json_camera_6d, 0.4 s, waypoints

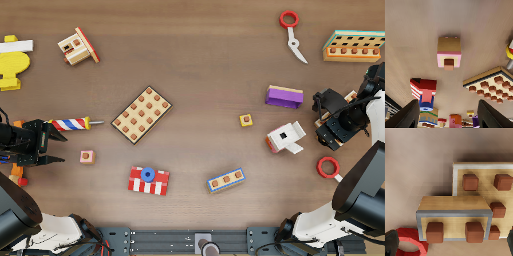R 381 6 870, 1 28 96, 78 -60 17, 95. L -324 54 804, 51 24 83, -2 -96 29, 50. Camera 896, 1 -29 -96
{"right": {"position": [0.381, 0.006, 0.870], "rotation": [-0.623, -0.750, 0.223, 0.782, -0.599, 0.171], "gripper": 0.095}, "left": {"position": [-0.324, 0.054, 0.804], "rotation": [-0.862, 0.164, 0.480, -0.019, -0.956, 0.293], "gripper": 0.050}}

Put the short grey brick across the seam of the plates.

{"right": {"position": [0.380, 0.011, 0.892], "rotation": [-0.628, -0.744, 0.230, 0.778, -0.597, 0.193], "gripper": 0.095}, "left": {"position": [-0.324, 0.054, 0.804], "rotation": [-0.860, 0.167, 0.482, -0.018, -0.954, 0.298], "gripper": 0.052}}
